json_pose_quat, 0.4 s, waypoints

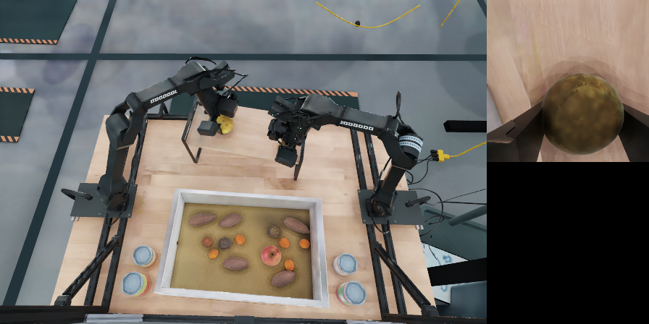R 158 -128 161, 5 16 -99, 95 -31 0, 46. L 249 87 161, -11 -32 -94, 95 -32 0, 59. Camera -321 7 1013, 45 1 -89, 2 -100 0
{"right": {"position": [0.158, -0.128, 0.161], "rotation": [0.051, -0.806, -0.586, -0.069], "gripper": 0.046}, "left": {"position": [0.249, 0.087, 0.161], "rotation": [0.100, 0.801, 0.574, -0.141], "gripper": 0.059}}

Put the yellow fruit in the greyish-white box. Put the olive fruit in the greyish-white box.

{"right": {"position": [0.157, -0.127, 0.167], "rotation": [0.048, -0.806, -0.586, -0.068], "gripper": 0.040}, "left": {"position": [0.247, 0.088, 0.168], "rotation": [0.099, 0.801, 0.574, -0.139], "gripper": 0.052}}
